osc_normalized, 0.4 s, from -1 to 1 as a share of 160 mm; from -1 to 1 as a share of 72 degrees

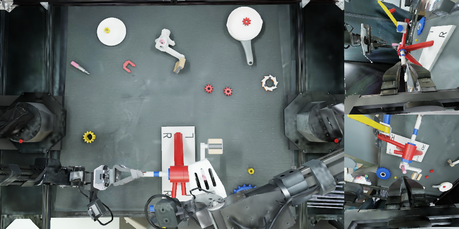R -159 -80 241, 0 0 -100, 96 28 0, 0. L -148 93 144, 1 -100 0, -18 -1 -98, 14. Camera -21 -3 832, 6 1 -100, 0 -100 -1

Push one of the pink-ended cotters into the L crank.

[0.019, -0.005, -0.072, 0.019, 0.054, -0.001, 1.00, -0.001, -0.002, 0.002, 0.000, 0.000, 0.000, 0.71]
